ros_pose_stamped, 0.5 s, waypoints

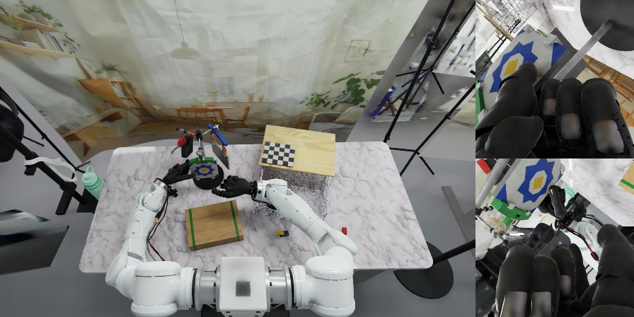R 419 92 244, -5 75 -65, -15 -65 -74, 34, tips -2 -122 194, 16 -155 192, 11 -119 114, 15 -111 103, 21 -115 96. L 544 217 200, 7 -97 -25, 100 8 -5, 6, tips -18 148 195, -13 149 194, -11 118 119, -7 115 105, 2 117 92. Camera -119 -7 1290, 56 2 -83, -1 -100 -3
right_pose: {position: {x: 0.4189, y: 0.0916, z: 0.2443}, orientation: {x: -0.908, y: 0.057, z: 0.053, w: 0.412}}
right_gripper: {position: 0.0336}
right_thumb: {thumb_x: -0.0020, thumb_y: -0.1224, thumb_z: 0.1937}
right_index: {index_x: 0.0163, index_y: -0.1549, index_z: 0.1923}
right_middle: {middle_x: 0.0105, middle_y: -0.1192, middle_z: 0.1136}
right_ring: {ring_x: 0.0147, ring_y: -0.1111, ring_z: 0.1029}
right_little: {little_x: 0.0208, little_y: -0.1148, little_z: 0.0962}
left_pose: {position: {x: 0.5444, y: 0.2166, z: 0.2001}, orientation: {x: 0.525, y: 0.591, z: -0.428, w: 0.438}}
left_gripper: {position: 0.0059}
left_thumb: {thumb_x: -0.0179, thumb_y: 0.1477, thumb_z: 0.1952}
left_index: {index_x: -0.0130, index_y: 0.1491, index_z: 0.1936}
left_middle: {middle_x: -0.0112, middle_y: 0.1182, middle_z: 0.1190}
left_ring: {ring_x: -0.0072, ring_y: 0.1145, ring_z: 0.1052}
left_little: {little_x: 0.0019, little_y: 0.1172, little_z: 0.0920}

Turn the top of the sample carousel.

right_pose: {position: {x: 0.4277, y: 0.0954, z: 0.2439}, orientation: {x: -0.858, y: 0.180, z: 0.170, w: 0.451}}
right_gripper: {position: 0.0364}
right_thumb: {thumb_x: -0.0014, thumb_y: -0.1226, thumb_z: 0.1935}
right_index: {index_x: 0.0166, index_y: -0.1544, index_z: 0.1919}
left_pose: {position: {x: 0.5479, y: 0.2438, z: 0.2103}, orientation: {x: 0.525, y: 0.589, z: -0.427, w: 0.442}}
left_gripper: {position: 0.0268}
left_thumb: {thumb_x: -0.0259, thumb_y: 0.1403, thumb_z: 0.1989}
left_index: {index_x: -0.0190, index_y: 0.1606, index_z: 0.1991}
